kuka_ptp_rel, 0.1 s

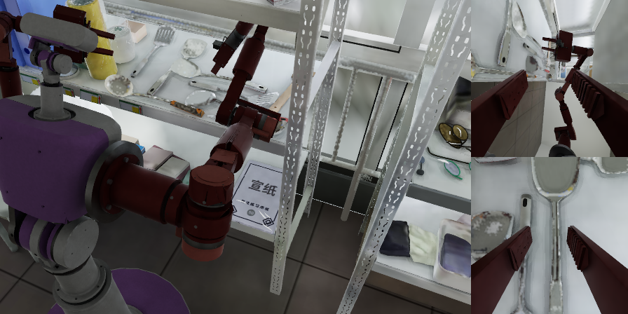R joints 1 100 99 -48 19 112 -78, 751 -74 65, -1 49 -87, 100 3 1, 43. L joints 16 85 -85 -118 -63 96 -80, 547 195 196, 43 -85 -29, 9 -28 95, 52. Base. Head 0 46. Camera -345 -619 867, 64 28 -71, 40 -92 0

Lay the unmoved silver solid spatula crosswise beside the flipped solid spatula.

R: GRIP(43.8)
L: PTP_REL {A1 -0.24, A2 0.89, A3 -0.06, A4 -0.19, A5 0.91, A6 0.46, A7 2.50}
